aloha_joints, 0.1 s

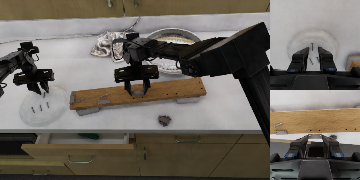R joints 28 50 -19 1 61 28, 459 -51 103, -2 0 -100, -4 -100 0, 45. L joints 6 67 -43 0 60 5, 582 347 35, 9 0 -100, 0 -100 0, 27. Camera -6 -18 715, 61 -3 -79, -13 -99 -6
[0.099, 1.165, -0.744, -0.001, 1.044, 0.090, 0.41, 0.492, 0.866, -0.339, 0.020, 1.065, 0.497, 0.69]

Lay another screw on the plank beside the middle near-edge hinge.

[0.107, 1.164, -0.745, 0.000, 1.041, 0.088, 0.43, 0.492, 0.866, -0.339, 0.020, 1.065, 0.497, 0.53]
